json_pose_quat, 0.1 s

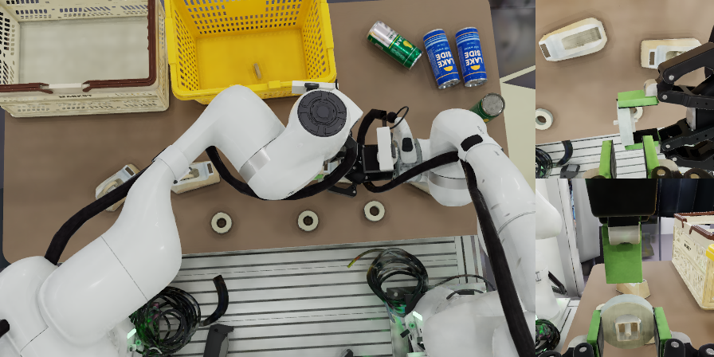R 335 -90 216, 0 100 0, 100 0 0, 43. L 334 -84 275, 0 0 -100, 0 -100 0, 24. Camera 112 1 1420, 17 0 -99, -6 -100 -1
{"right": {"position": [0.335, -0.090, 0.216], "rotation": [0.500, -0.502, -0.498, -0.500], "gripper": 0.043}, "left": {"position": [0.334, -0.084, 0.275], "rotation": [0.001, -1.000, -0.001, -0.001], "gripper": 0.024}}

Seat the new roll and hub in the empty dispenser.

{"right": {"rotation": [0.500, -0.501, -0.499, -0.500], "gripper": 0.003}, "left": {"position": [0.335, -0.084, 0.267]}}
